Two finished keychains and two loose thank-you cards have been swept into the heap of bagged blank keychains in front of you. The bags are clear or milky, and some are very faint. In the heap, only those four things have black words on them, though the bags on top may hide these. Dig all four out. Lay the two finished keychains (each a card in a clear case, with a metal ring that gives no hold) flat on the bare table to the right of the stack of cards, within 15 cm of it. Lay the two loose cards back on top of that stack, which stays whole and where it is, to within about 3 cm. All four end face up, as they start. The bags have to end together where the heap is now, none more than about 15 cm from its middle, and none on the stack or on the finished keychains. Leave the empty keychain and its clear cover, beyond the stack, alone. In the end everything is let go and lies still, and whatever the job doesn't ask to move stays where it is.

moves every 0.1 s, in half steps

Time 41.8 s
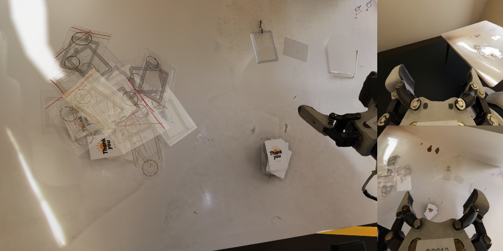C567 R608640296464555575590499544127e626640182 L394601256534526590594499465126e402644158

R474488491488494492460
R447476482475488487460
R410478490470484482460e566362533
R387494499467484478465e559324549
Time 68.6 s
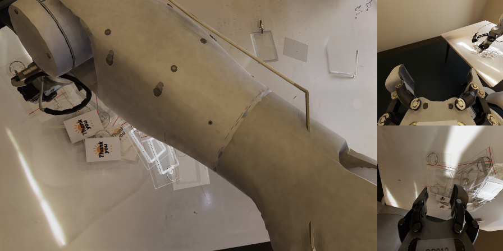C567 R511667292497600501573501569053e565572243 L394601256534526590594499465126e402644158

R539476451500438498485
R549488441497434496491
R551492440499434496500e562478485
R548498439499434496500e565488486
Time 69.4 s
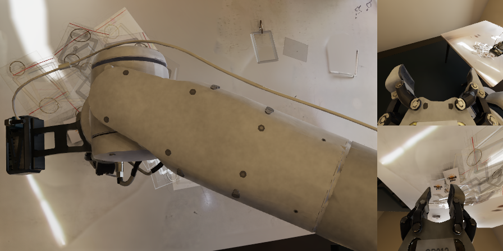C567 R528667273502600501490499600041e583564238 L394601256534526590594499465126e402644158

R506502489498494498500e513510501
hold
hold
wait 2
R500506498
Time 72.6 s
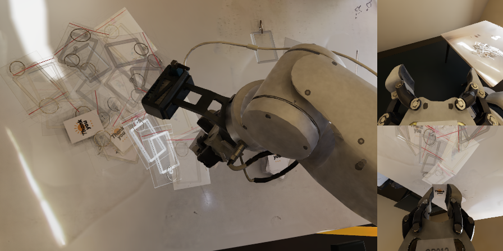C567 R570658274499600498561502580028e616568220 L394601256534526590594499465126e402644158

R632504513501562504490
R632514513501564504490
R632522513502564502490
R613536513500560502490
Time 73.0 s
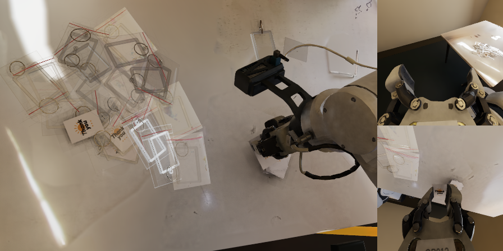C567 R595663276497600499589503545028e626575210 L394601256534526590594499465126e402644158

R596548510500556502490e528544478
R559548506500538502490e516534490
R525542501500522502490
R506520501500508500514
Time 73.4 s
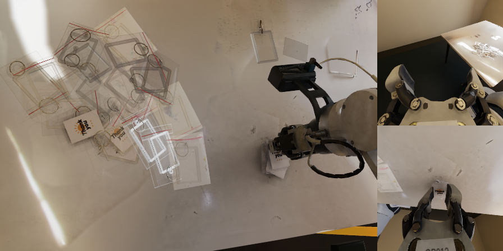C567 R605671277496600501597504522028e630580208 L394601256534526590594499465126e402644158

R502506500500502500509
R501498504500500500505
R501498504
R499498504
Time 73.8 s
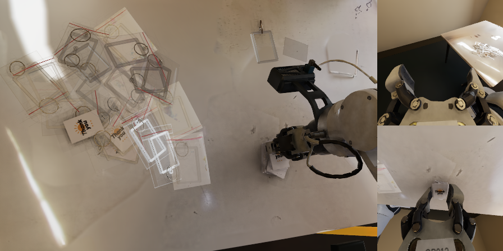C567 R606672277496600500598504522037e630581208 L394601256534526590594499465126e402644158

R498496502
hold
hold
hold
hold
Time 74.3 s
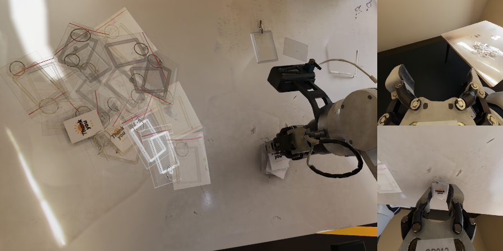C567 R606672277496600500598504522037e630580208 L394601256534526590594499465126e402644158

R483484497503472504539
R466468495505446505538
R447468493508434507525
R436476489508430507507
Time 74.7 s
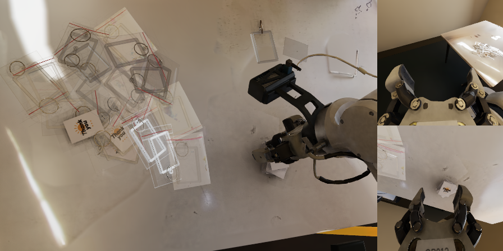C567 R599667276492600502581505558073e630579207 L394601256534526590594499465126e402644158

R430486486508428509500
R426492487508428509500
R425498485508428507500
R427504483505428505500e493512518
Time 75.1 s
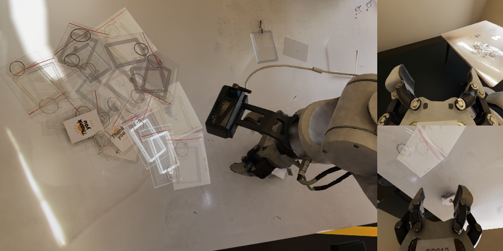C567 R585665274486599502539504592074e629579209 L394601256534526590594499465126e402644158

R429512482506428507500e495520524
R425518485506428509500
R439530484503436505500
R450538486503442505500
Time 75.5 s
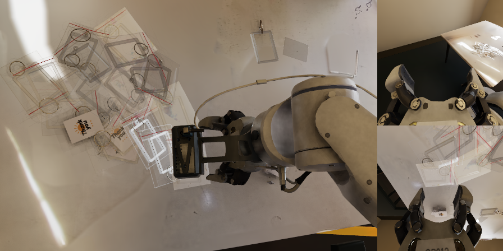C567 R572669272482598499489499599074e627581214 L394601256534526590594499465126e402644158

R473528489501470504500
R490510492498494502500
hold
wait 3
R498506498
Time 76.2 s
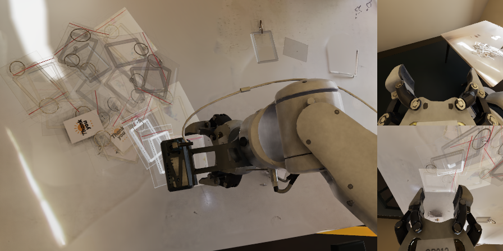C567 R570672271481598497481499598074e626584215 L394601256534526590594499465126e402644158

R497512496
R497510496500502498500
R498510498
R498512500
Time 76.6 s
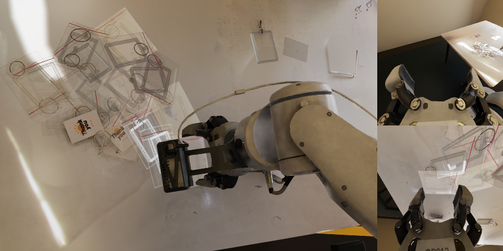C567 R569674271482598497482499598074e626584216 L394601256534526590594499465126e402644158

R498514498
R498512500e493490508
R498512500e491488508
R502510502
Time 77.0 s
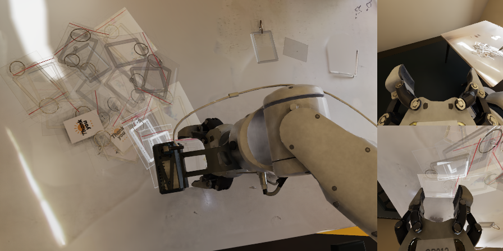C567 R569676270481598497482500598074e625583217 L394601256534526590594499465126e402644158

R502506502500500500481
R500504502500500500481
R500502502500500500486
R502502500500500500487
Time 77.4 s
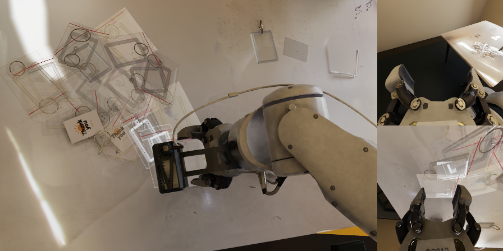C567 R569677271481598497481499598069e625583217 L394601256534526590594499465126e402644158

R502502500500502500487
hold
hold
R500500500
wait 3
R496480503500502498490
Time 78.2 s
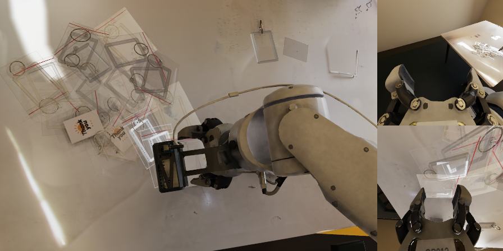C567 R569676270481598497483500599069e624582218 L394601256534526590594499465126e402644158

R493460504500506498490
R452446522501520494490
R418442536499532488490
R397454544499530484490
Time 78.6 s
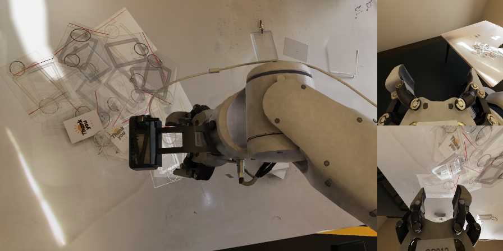C567 R557667274487599497501503600069e614573225 L394601256534526590594499465126e402644158

R390466550499530484490
R384482549499532486490e387494573
R380490550499532486490e387516567
R373500545498532488490
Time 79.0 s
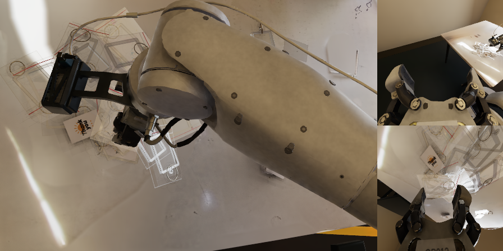C567 R534664283498600497527503596068e589571239 L394601256534526590594499465126e402644158

R373506545498532488490
R390516541498532488490
R403524537500530490490
R439528523499522494490
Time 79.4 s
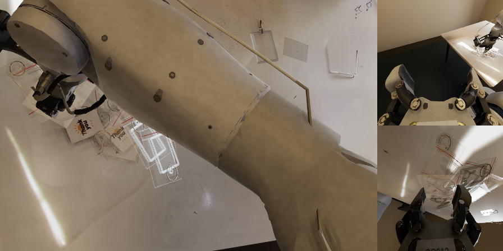C567 R514667290506600495547502588068e565578246 L394601256534526590594499465126e402644158

R466528511500512498490
R487516507500506498514
R492504502500502500509
R496498503500500502505
